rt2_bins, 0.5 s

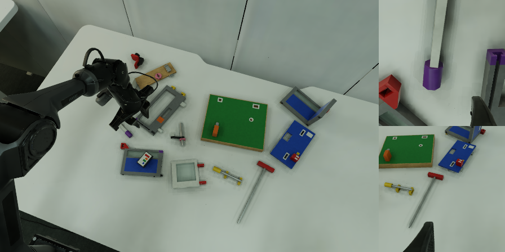R 114 -284 282, 84 14 -53, 15 -99 -3, 100. L 424 247 43, -5 -17 -98, 94 -34 1, 36. Camera 164 -1 733, 38 13 -92, 31 -95 0

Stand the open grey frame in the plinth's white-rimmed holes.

0 128 128 128 128 128 128 0 128 126 118 128 128 128 163
